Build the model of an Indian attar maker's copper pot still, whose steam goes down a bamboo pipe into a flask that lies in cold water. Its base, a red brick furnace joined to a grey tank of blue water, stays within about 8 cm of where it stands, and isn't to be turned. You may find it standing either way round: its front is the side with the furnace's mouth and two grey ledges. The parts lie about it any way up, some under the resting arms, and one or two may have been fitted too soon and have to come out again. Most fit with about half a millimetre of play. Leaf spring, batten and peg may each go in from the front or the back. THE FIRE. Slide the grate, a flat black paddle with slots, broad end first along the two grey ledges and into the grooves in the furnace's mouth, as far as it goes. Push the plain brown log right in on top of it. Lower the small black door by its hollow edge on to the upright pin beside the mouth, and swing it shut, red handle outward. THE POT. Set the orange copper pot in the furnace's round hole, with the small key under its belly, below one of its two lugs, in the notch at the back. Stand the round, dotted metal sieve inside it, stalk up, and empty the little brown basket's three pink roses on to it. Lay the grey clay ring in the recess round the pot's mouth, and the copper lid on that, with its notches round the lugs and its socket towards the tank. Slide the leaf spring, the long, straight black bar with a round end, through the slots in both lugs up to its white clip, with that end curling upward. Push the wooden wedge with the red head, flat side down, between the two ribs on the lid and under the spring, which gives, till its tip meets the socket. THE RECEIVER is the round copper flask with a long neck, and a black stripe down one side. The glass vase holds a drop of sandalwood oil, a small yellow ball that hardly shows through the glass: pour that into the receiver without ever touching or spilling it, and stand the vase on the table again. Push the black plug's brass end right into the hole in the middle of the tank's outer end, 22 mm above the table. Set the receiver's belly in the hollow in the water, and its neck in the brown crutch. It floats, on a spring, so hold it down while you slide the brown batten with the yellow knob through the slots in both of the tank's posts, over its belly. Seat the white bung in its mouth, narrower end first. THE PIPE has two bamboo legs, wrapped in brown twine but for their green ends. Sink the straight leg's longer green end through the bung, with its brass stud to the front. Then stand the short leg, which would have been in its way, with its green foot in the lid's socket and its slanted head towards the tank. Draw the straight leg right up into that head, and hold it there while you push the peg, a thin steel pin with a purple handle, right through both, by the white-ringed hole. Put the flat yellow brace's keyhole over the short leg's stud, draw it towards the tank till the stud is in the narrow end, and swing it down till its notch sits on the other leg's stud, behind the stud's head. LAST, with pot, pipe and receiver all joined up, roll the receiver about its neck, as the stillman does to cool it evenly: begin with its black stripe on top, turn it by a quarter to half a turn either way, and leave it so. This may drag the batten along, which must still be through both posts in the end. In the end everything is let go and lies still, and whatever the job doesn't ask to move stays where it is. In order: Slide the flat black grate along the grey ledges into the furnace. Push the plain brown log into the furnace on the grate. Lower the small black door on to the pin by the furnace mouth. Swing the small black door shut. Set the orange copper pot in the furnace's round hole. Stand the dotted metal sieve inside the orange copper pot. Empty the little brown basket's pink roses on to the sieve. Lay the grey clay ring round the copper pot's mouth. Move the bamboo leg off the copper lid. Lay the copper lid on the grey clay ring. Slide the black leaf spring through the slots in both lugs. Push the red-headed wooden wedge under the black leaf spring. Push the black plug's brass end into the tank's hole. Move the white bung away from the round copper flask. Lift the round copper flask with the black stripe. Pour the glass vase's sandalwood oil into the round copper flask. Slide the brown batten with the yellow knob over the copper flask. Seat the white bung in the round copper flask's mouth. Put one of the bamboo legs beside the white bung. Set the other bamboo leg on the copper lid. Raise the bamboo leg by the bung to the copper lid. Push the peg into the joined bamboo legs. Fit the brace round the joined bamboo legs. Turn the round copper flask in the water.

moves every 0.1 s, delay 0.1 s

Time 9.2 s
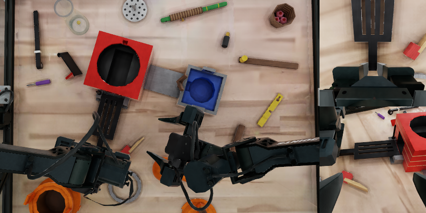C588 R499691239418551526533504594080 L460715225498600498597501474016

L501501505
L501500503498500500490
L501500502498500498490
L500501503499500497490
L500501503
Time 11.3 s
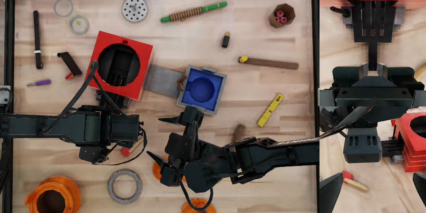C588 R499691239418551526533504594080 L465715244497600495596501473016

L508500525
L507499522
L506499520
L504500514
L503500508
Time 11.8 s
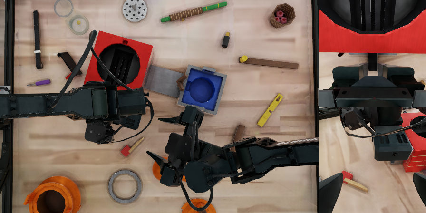C588 R499691239418551526533504594080 L468715255497600494596501473016

L501500504
L501500503
L500500502
L501500502
L501500502
L501500502
hold
L501500502
hold
L501499502
L500500502
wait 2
L501500502501500500514
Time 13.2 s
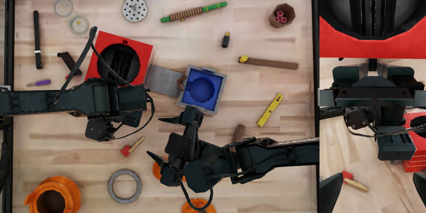C588 R499691239418551526533504594080 L468715255496600493596502473016

L501500502501500500511
L501500501501500500507
hold
hold
hold
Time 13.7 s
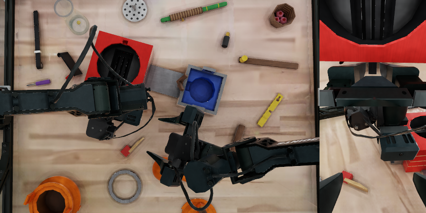C588 R499691239418551526533504594080 L468715257497600496596502473026

L500493500
L500488501
L500483501
L500482501
L500486501
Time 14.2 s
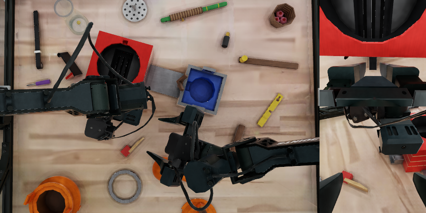C588 R499691239418551526533504594080 L468710257496600496596502473026

L500491500
L500496500
hold
hold
hold
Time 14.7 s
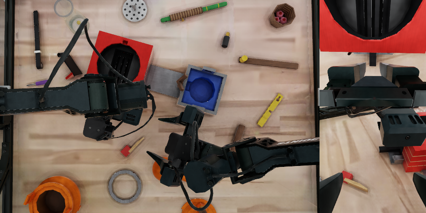C588 R499691239418551526533504594080 L468707257497600496596502473026

hold
R504496499501499499500
R507492498501498498500
R513496495506492492500
R518502493511487486500
R524510493516481479486
R527516493518477475486
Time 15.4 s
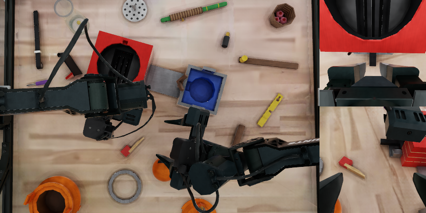C588 R505691237423560522520490597077 L468707257497600496596502473026

R533519493518473472479
R537519494518470471487
R541515494515468471480
R545514495513468472487
R549509494510466472489
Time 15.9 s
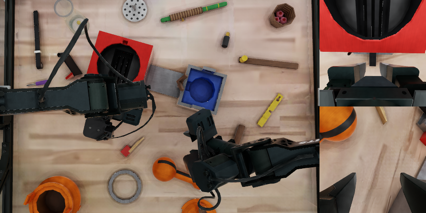C588 R523699235451586511461466586046 L468707257497600496596502473026

R552506495507465471495
R552503496504467473500
R550502496501470476500
R540506497499477482500
R530511498499482486500
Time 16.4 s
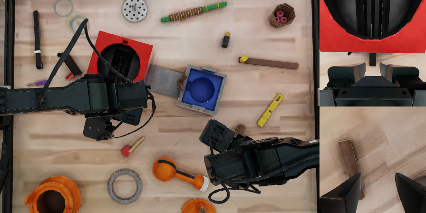C588 R547702233490599503412490547038 L468707257497600496596502473026

R518514499499489492500
R510516499499494496500
R504512500
R501507500
R500503499
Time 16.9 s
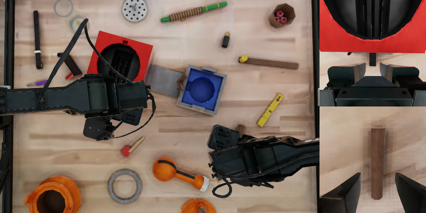C588 R554708232500600501406500534038 L468707257497600496596502473026

hold
hold
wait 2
R500506500
R499512501
R500517501
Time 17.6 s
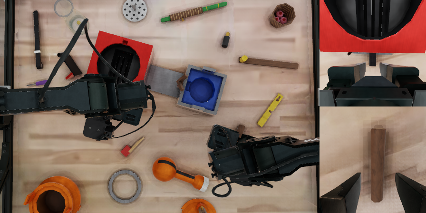C588 R554710232500600501406500534038 L468707257497600496596502473026

R500518500
R500514500
R500508500
R501504500500500499462
R500501500500500499462
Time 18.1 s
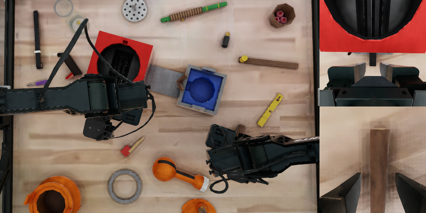C588 R554716233500600501406500534032 L468707257497600496596502473026

R500500500500500500476
R500500500500500500483
R500500500500500500484
R500500500500500500484
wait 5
R499493500 L495499499500501498500
R500488500 L489499498500502496500
R493475498498501502490 L483497492502501494500
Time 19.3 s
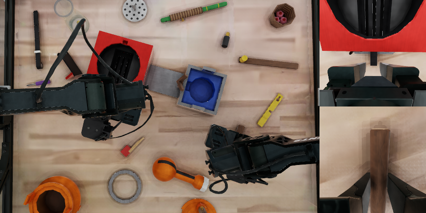C588 R554715232500600501406500534018 L467707257498600496596501473026

R487466498496502504490 L481494485504501493500
R468461496491505510490 L487486481504501494500
R455462495487507514490 L496479480504501495500
R446460498486507517490 L511469481505495491500
R444459501486507518490 L523463483506489486500
